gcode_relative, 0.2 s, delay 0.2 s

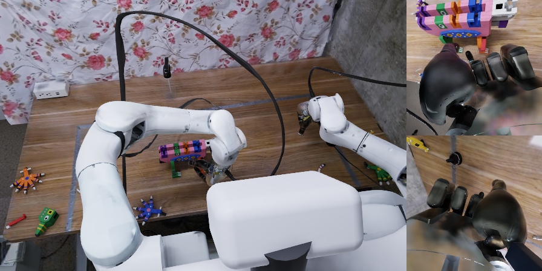R 547 -370 103, -13 2 -99, -90 43 12, 35, tips 0 -149 240, 1 -193 240, 9 -149 145, 31 -152 139, 49 -153 126. L 447 60 103, 72 56 -41, -9 -51 -85, 20, tips -31 156 224, -30 186 222, -17 158 128, 3 162 122, 21 171 111. Camera -174 120 1060, 61 -9 -78, -15 -99 0

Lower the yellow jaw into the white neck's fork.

T1 G91 G1 X2.1 Y-30.6 Z-0.9 A-2.9 B1.1 C-2.6 S37.2
T2 G91 G1 X0.0 Y0.0 Z0.0 A0.0 B0.0 C0.0 S21.9
